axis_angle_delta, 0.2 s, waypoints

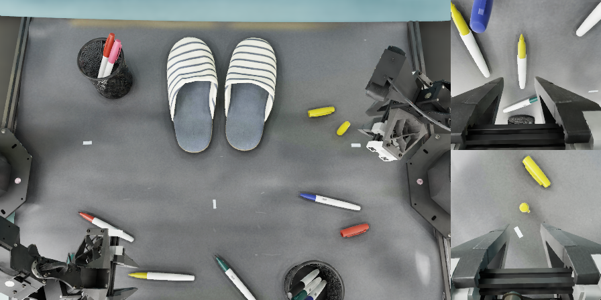R 102 -271 98, 21 40 -89, 89 -46 0, 31. L -180 146 61, -1 -43 -90, 100 -3 0, 31. Camera -159 -21 784, 28 1 -96, 2 -100 -1

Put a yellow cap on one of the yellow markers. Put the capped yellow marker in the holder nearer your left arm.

right position: 0.4 1.0 -2.5; rotation: 0.89 -0.43 0.16 0.4; gripper: 3.1
left position: 0.2 -1.2 -2.0; rotation: -0.87 0.37 0.33 0.5; gripper: 3.2
